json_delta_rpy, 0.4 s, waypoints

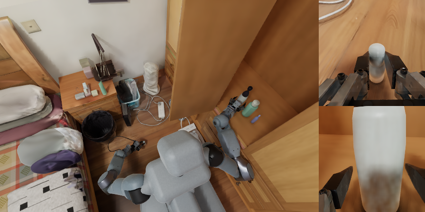R 278 -719 580, 34 -93 -12, -94 -34 0, 74. L 441 72 64, 27 -82 -50, -95 -31 0, 20. Camera -100 143 1632, 47 -21 -86, -40 -92 0

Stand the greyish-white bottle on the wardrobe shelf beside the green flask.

{"right": {"grip": 0.74}, "left": {"position": {"x": 0.4, "y": -1.2, "z": 72.1}, "rotation": {"roll": -0.1, "pitch": -0.2, "yaw": -0.2}, "grip": 0.00}}
